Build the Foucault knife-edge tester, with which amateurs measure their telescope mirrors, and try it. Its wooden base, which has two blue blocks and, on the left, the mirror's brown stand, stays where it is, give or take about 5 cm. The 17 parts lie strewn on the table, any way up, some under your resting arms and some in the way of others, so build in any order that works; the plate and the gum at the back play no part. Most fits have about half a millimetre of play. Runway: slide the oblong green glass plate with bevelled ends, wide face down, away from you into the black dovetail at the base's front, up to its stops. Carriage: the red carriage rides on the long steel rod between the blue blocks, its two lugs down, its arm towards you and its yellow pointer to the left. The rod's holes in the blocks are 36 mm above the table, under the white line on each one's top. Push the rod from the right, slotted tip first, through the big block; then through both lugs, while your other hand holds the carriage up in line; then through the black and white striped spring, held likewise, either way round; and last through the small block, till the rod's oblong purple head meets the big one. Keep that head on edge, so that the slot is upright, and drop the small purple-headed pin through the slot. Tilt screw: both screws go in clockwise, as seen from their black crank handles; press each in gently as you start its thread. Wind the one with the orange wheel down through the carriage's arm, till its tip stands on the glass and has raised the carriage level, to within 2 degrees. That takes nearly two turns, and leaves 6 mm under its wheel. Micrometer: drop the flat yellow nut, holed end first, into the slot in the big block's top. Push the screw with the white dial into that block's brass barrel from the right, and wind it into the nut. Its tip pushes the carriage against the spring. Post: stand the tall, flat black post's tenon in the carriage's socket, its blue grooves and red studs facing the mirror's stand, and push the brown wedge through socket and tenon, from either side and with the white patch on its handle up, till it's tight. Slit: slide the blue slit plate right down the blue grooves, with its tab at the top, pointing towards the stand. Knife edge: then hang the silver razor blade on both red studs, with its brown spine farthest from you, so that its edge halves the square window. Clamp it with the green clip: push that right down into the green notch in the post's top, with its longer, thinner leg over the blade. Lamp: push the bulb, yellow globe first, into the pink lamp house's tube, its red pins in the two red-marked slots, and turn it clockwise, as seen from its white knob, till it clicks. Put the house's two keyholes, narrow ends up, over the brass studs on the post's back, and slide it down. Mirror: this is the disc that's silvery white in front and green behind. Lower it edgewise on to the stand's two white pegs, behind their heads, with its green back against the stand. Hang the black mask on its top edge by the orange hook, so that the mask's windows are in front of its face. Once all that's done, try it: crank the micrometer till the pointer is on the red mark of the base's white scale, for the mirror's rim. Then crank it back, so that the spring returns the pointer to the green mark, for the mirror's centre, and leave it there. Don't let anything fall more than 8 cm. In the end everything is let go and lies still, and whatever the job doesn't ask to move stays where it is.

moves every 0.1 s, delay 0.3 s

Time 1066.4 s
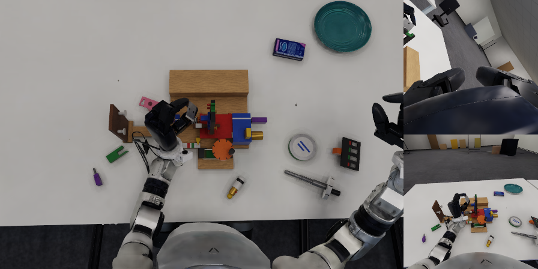C577 R576615289420504560530416546014e579660227 L494661303568478570461408509037e467677238

L499498501
L499498501
L499498501
hold
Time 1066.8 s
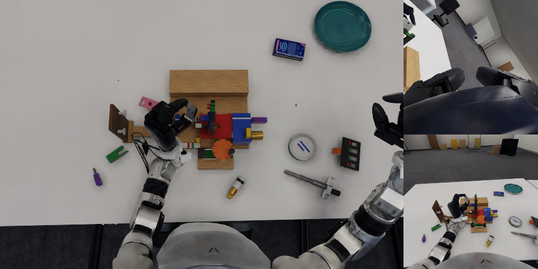C577 R576615289420504560530416546014e579660227 L493661303568477569460409510037e467677238

hold
hold
L502501501499497505490
L504501503499494511490
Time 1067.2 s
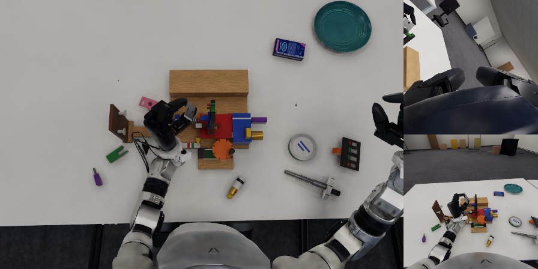C577 R576615289420504560530416546014e579660227 L493661303568476569459409509037e467677238

L506501503499493515490
L508502503500493516490
L508503503499493516490
L507504503499492517490
L507503503499492517490
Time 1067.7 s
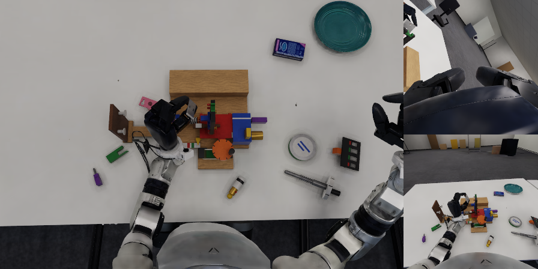C577 R576615289420504560530416546014e579660227 L494661304565484574468406508037e467677237

L507503503500492517490
L507503503500493516490
L508503502499493515490
L509503500500496510490
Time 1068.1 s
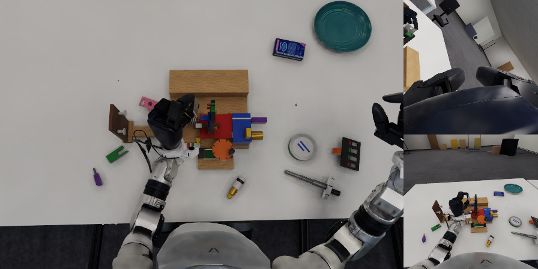C577 R576615289420504560530416546014e579660227 L496662306560496580485401507037e467677236

L508502499500498505490
L509503499
L509502499
L506502499
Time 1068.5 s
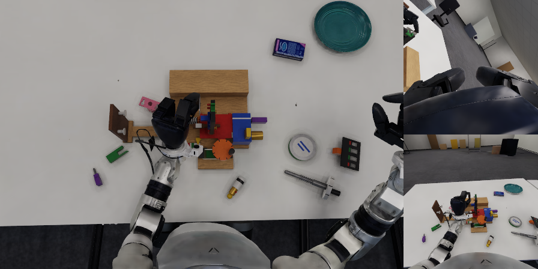C577 R576615289420504560530416546014e579660227 L498662307555505583499400506037e467678236

L504501499
L502500499
hold
hold
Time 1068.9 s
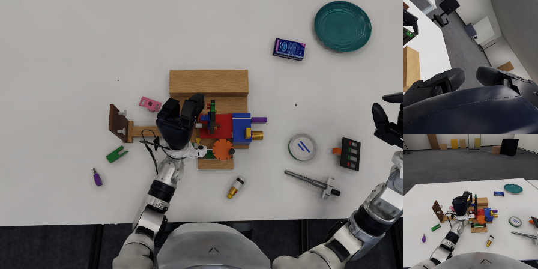C577 R576615289420504560530416546014e579660227 L501663306555506583499400507037e468678236

hold
hold
hold
hold
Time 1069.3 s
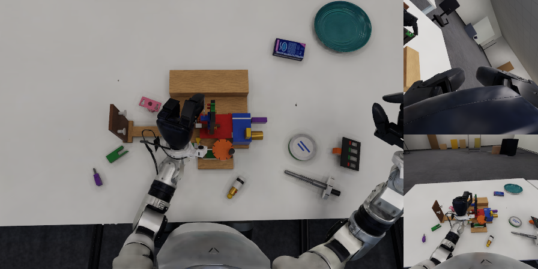C577 R576615289420504560530416546014e579660227 L501663306555506584500400507037e469678236

hold
hold
L501501500500502500490
L501501500500504500490
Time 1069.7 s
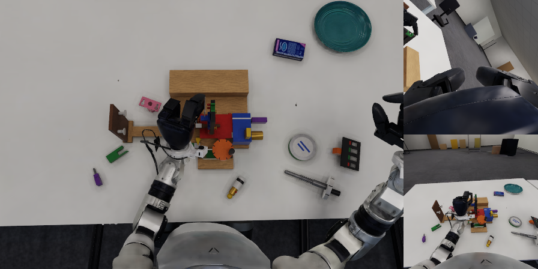C577 R576615289420504560530416546014e579660227 L501663306555506583500400506037e468678236

L502501501500506499490
L501500501500507499490
L501500501499507498490
L500500501499507498490
L500500501499505499490
hold
